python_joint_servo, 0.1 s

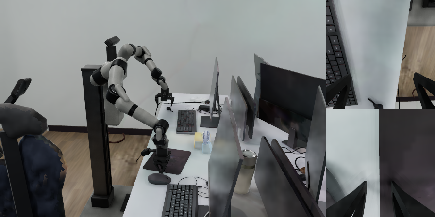R joints -31 66 -40 -74 -97 -62 -6, 352 -467 13, 0 -1 -100, 21 98 -1, 34. L joints -53 73 -76 -140 -6 58 -57, 297 190 129, -2 1 -100, -100 -2 2, 89. Camera 496 -1749 822, -10 93 -34, 99 11 0
right.servo_j([-0.543, 1.152, -0.697, -1.284, -1.693, -1.083, -0.112])
right.gripper.move(0.034)
left.servo_j([-0.933, 1.279, -1.319, -2.450, -0.110, 1.015, -0.996])
left.gripper.move(0.089)

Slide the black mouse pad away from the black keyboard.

right.servo_j([-0.539, 1.153, -0.694, -1.287, -1.703, -1.083, -0.093])
right.gripper.move(0.036)
left.servo_j([-0.933, 1.277, -1.322, -2.456, -0.110, 1.023, -0.993])
